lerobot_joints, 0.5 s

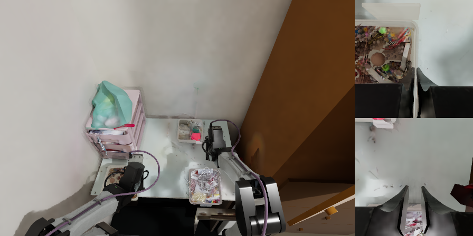R joints 9 91 54 -14 8 6, 380 -189 75, 64 -3 -77, -1 -100 4, 20. L joints -26 64 22 -7 -19 -20, 253 157 38, 70 2 -71, 2 -100 0, 3. Camera -92 -40 868, 67 3 -74, 4 -100 -1
{"right_j1.pos": 9.2, "right_j2.pos": 90.7, "right_j3.pos": 54.2, "right_j4.pos": -14.4, "right_j5.pos": 7.9, "right_j6.pos": 5.9, "right_grip.pos": 23, "left_j1.pos": -25.6, "left_j2.pos": 63.7, "left_j3.pos": 22.2, "left_j4.pos": -7.0, "left_j5.pos": -18.7, "left_j6.pos": -19.6, "left_grip.pos": 3}

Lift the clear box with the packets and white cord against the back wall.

{"right_j1.pos": 7.9, "right_j2.pos": 70.9, "right_j3.pos": 40.5, "right_j4.pos": -15.6, "right_j5.pos": 5.5, "right_j6.pos": 5.0, "right_grip.pos": 23, "left_j1.pos": -25.6, "left_j2.pos": 63.5, "left_j3.pos": 22.1, "left_j4.pos": -7.0, "left_j5.pos": -18.7, "left_j6.pos": -19.5, "left_grip.pos": 0}
